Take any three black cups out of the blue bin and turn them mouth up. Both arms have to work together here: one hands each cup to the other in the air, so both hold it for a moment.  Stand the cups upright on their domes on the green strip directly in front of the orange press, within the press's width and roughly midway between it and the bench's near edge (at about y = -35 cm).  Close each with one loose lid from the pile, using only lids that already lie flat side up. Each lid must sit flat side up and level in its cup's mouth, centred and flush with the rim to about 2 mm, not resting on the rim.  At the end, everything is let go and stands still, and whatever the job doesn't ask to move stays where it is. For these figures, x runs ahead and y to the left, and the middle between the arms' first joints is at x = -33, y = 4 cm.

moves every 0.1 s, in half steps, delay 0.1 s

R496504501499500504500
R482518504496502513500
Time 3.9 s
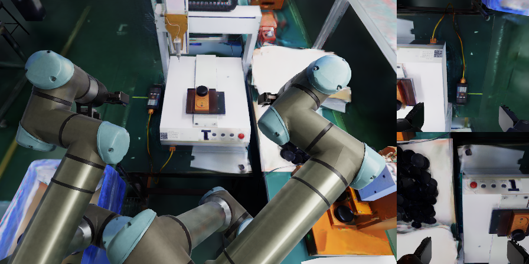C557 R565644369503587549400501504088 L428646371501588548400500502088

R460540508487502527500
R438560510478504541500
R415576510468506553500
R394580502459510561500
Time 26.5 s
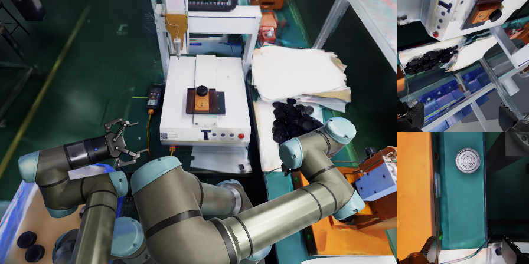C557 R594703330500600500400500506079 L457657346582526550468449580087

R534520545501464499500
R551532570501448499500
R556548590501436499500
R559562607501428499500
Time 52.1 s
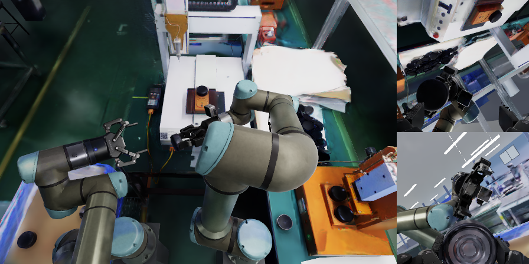C557 R481670344413493450454550573061 L456657346582527551468449580088

R596592485571510493490
R601602486571508487490
R604608487572508483490
R609612489570506477490
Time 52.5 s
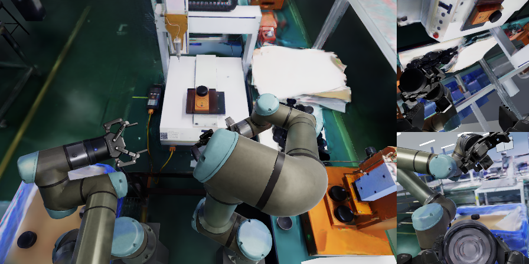C557 R499687342411518458460516590061 L456657346582527551468449580088

R616614491568504470490
R622616491564502463490
R629614490560502459490
R633608486553500454490
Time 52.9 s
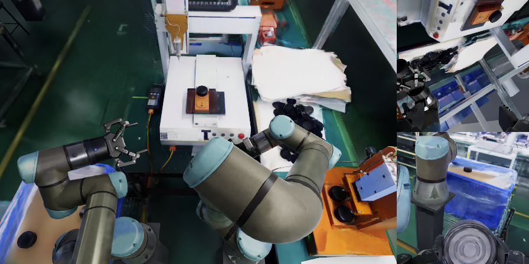C557 R520708340417549474462484591061 L456657346582527551468449580088

R639600483546500450490
R639592477539500448490
R639580472532500447490
R638570465525500445490
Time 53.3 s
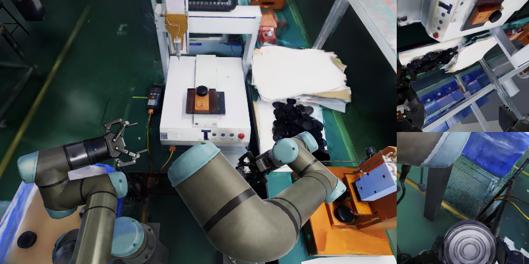C557 R545726337437577492455472585061 L456657346582527551468449580088

R632558459519500445490
R625548452512500449490
R614536449507500452490
R604528447502502456490
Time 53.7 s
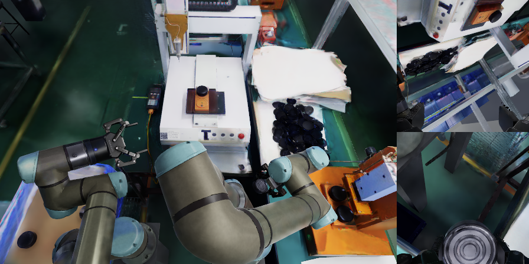C557 R569736329466594502446479582061 L456657346582527551468449580088

R590520447501502460490
R577514448498502466490
R563508453496502470490
R549504461496502476490
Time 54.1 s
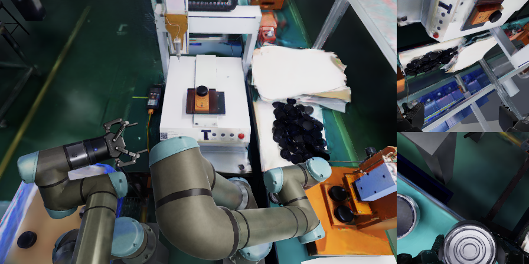C557 R585740319490599502444492582061 L456657346582527551468449580088

R535502470496502482490
R520502481496500490490
R509502492
hold
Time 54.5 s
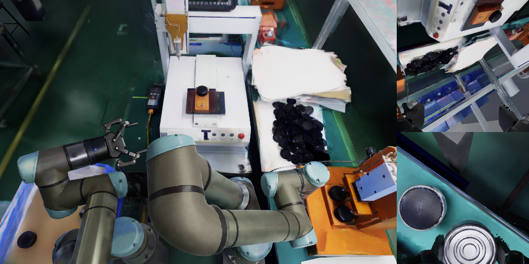C557 R591740314500600500444500583061 L456657346582527551468449580088

hold
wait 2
R500510500
R503520500
R500530500
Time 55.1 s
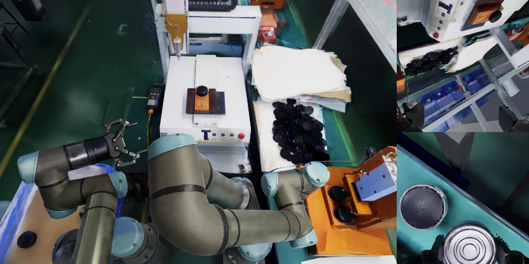C557 R591741314500600500444501583061 L456657346582527551468449580088

R500532500
R499522499
R500516500
R500510500
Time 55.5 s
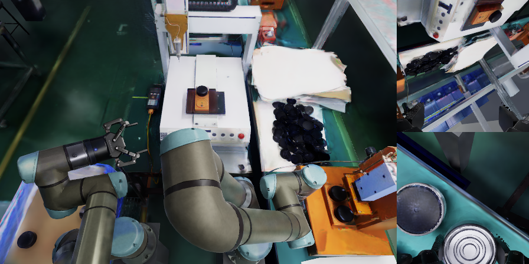C557 R591746314500600499444501583061 L456657346582527551468449580088

R499512501
R497510500
R497506500501502501514
R499504499501502501509
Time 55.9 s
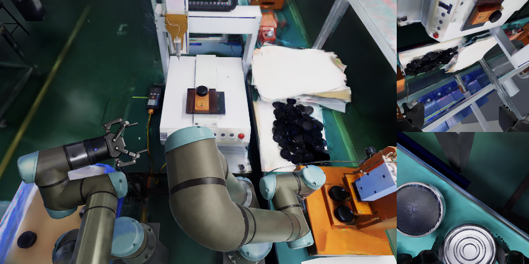C557 R591747314500600499444500583061 L456657346582527551468449580088

R500500500500500500509
R500498500500500500505
R499488501
R500478500
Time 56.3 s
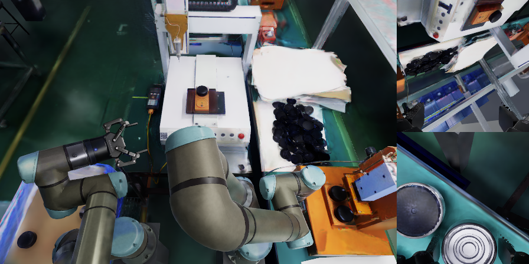C557 R591748314500600500444500583070 L456657346582527551468449580088

R501472501
R500472500
R500472500500498497509
R501472501500498497508
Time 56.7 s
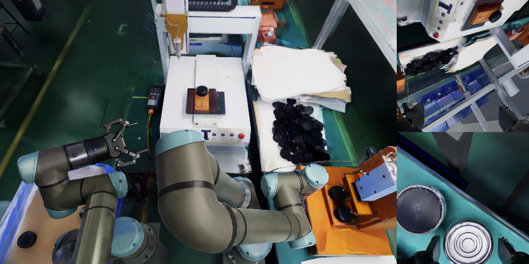C557 R591743314499600500445500583070 L456657346582527551468449580088

R501472501500498500508
R503472500
R501482499
R500492500
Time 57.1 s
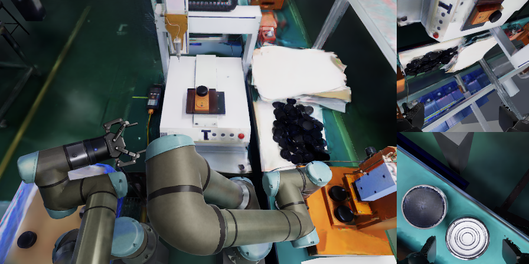C557 R591738314499600500444500583079 L456657346582527551468449580088

hold
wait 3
R498492513500492500500
R495470544500470500500
R488446583500442500500
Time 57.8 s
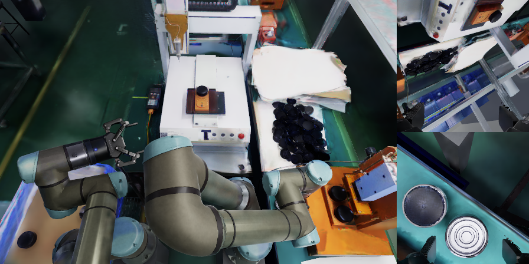C557 R591737316500600500442500581079 L456657346582527551468449580088

R475430610500424500500
R465434611500426500500
R467452581500446500500
R482478542500474500500
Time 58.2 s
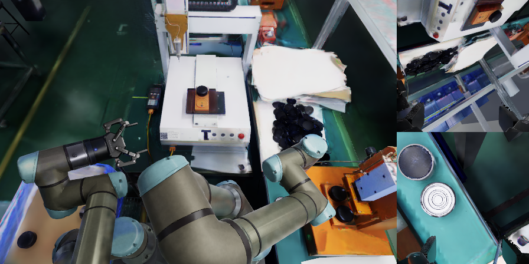C557 R586726333500600500414500550079 L456657346582527551468449580088

R494494511500494500500
hold
hold
hold
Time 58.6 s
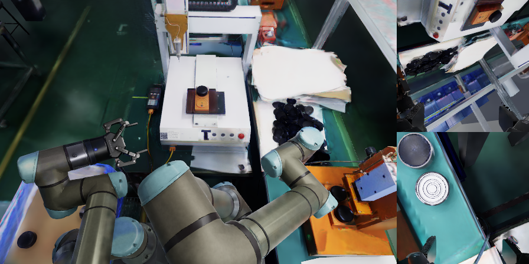C557 R585724336500600500410500544079 L456657346582527551468449580088

R510494507501496499500
R535480528500490497500
R568464559500480494500
R601454594497470491500
R625454624499462490500
R640464654497456489500
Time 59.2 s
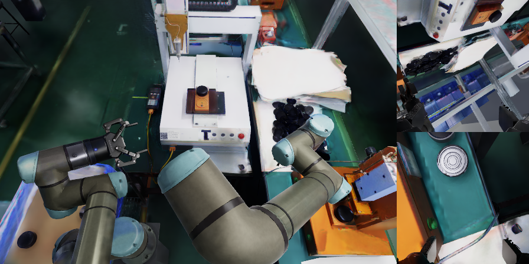C557 R598718348504600500405503532079 L456657346582527551468449580088

R644482675497454489500
R638504692496454487500
R623524695497456489500
R601542686497460489500
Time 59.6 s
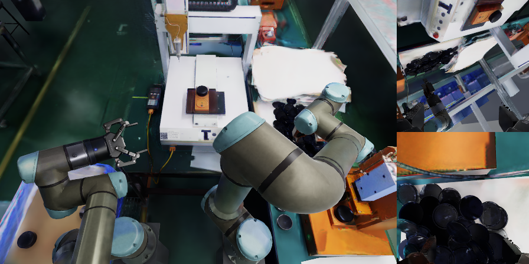C557 R623715380511599501401511504079 L456657346582527551468449580088

R579550663499464490500
R554548628499472493500
R532534580499482496500
R512518536499492499500
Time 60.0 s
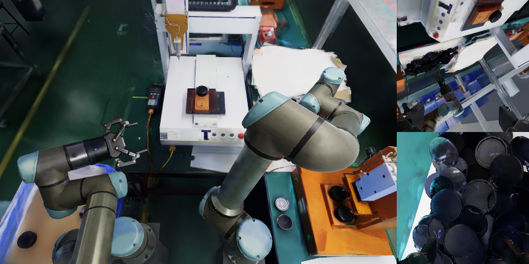C557 R636722407516599503403516484079 L456657346582527551468449580088

R504506507
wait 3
L491504508496496499500
L464520529486484500500
L421542556470464498500
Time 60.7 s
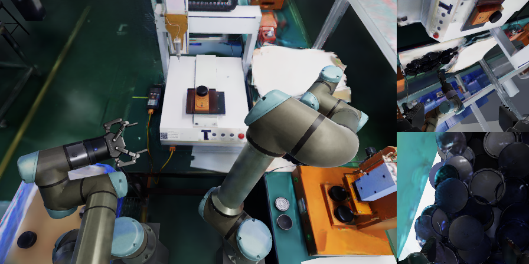C557 R637724410517599503403517481079 L455658347581528551466450580088

L371566577455444499500
L324590580441426496500
L279614565431412492500
L242636534424400487500
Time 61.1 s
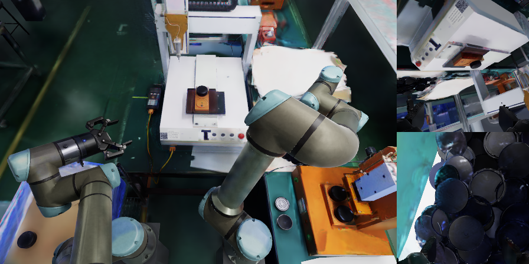C557 R637724410517599503403517481079 L431670360560544566438474574088

L216652487421390484500
L312600475448426489500
L312604434448424486500
L300616390442414483500
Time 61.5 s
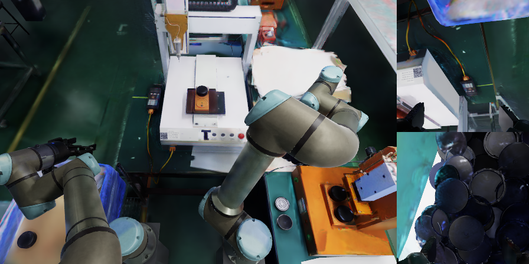C557 R637724410517599503403517481079 L390693359525570567405504532088

L320604399449424485500
L341600369452424485500
L349602331449420485500
L366590346454426486500
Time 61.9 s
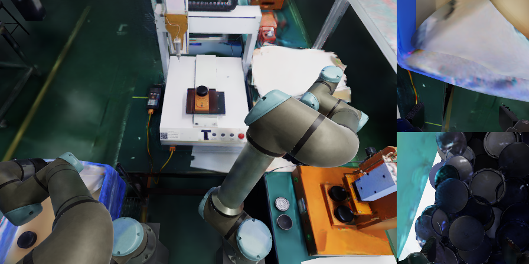C557 R637724410517599503403517481079 L359712339505587549403516481088

L400578338458434488500
L419574323459434486500
L406592263447416482500
L440572297456432486500
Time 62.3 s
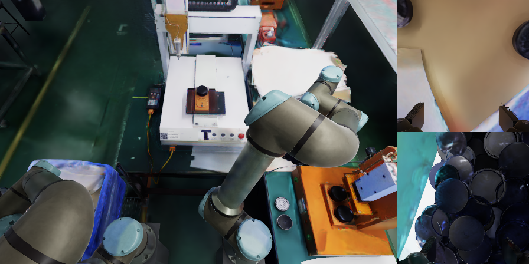C557 R637724410517599503403517481079 L338728305497598520425511435088

L466550344468448489500
L484530402480468494500
L492510457492486497500
L497502489
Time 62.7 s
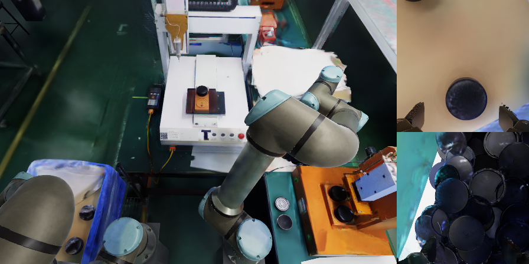C557 R637724410517599503403517481079 L332737280500600500448500415088

hold
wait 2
R503512500 L499510499500486500491
R506522503 L496522499500470500491
R507532502 L499534499500468500492
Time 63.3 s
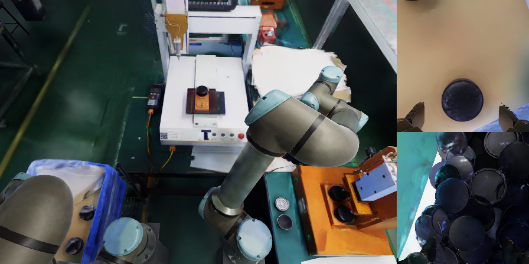C557 R638725410517599503403517481079 L331738279500600500452500412083

R506534500 L499534499500476500500
R504534499 L501534499500490500500
R503534500 L501534499
R501522499 L501524499
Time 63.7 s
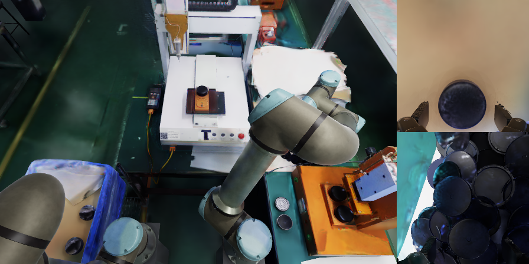C557 R639731411517599503403517481079 L331744279500600500464500407079

R501518499 L501516499
R501512499 L501512499
R500514500 L500514500
R500512500 L501512499
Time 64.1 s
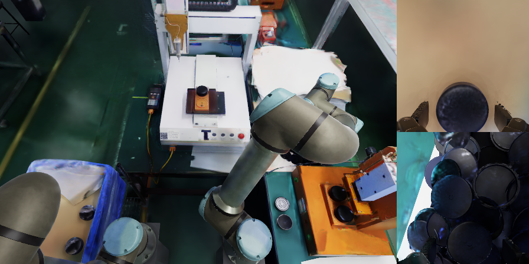C557 R640733411517599503403517481079 L331746279500600500464500407079

R499508499500500500460 L500506500499500499460
R499504499500500500460 L501502499499500499460
R497502497500500500460 L501500499500500500460
R499500501500500500460 L500498500500500500460
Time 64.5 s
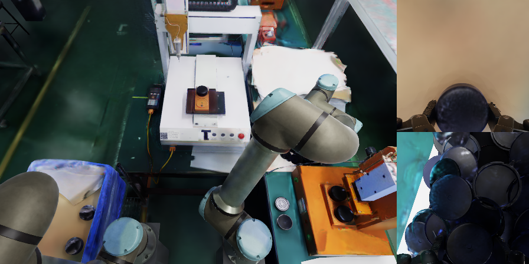C557 R640734411517599503403517481058 L331747279500600500464500407062

R499500501500500500460 L500498500500500500460
R499500499500500500460 L500496500500500500460
R499498499500500500460 L500492500
L500488500
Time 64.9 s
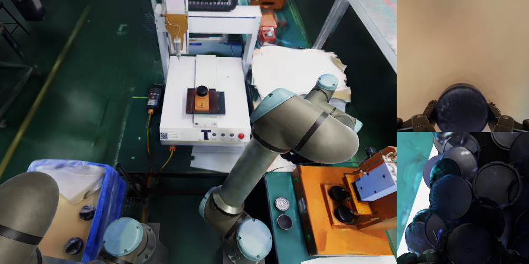C557 R640734411517599503403517481054 L331747279500600500464500407062

R497486500 L500482500
R499476501 L500478500
R499466501 L499474501
R500468500 L500476500
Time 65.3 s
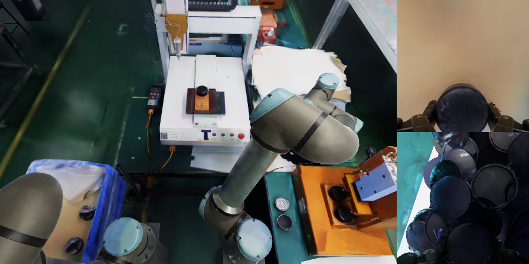C557 R639732410517599503403517481054 L331744279500600500464500407062

R500468500 L499474501
R501468501 L500474500
R501468501 L499474501
R501468501 L499476501
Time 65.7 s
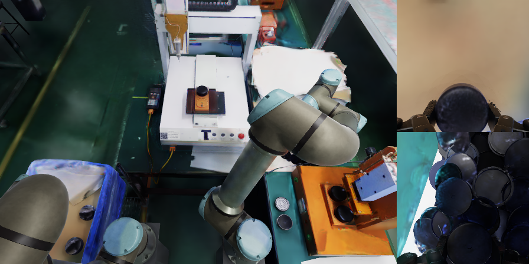C557 R639727410517599503403517481054 L331740279500600500464500407062

R501478501 L499484501
R501488501 L500492500
hold
hold
